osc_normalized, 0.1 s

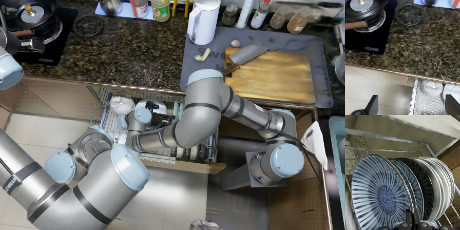R 319 -7 -125, 27 -80 -54, -55 -58 59, 6. L 372 489 415, 47 2 -88, 2 -100 -1, 88. Camera -141 21 1050, 37 -2 -93, -4 -100 1

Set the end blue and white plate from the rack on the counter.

[-0.080, -0.002, 0.081, 0.065, -0.010, 0.000, 1.00, 0.000, 0.000, 0.000, 0.000, 0.000, 0.000, -1.00]
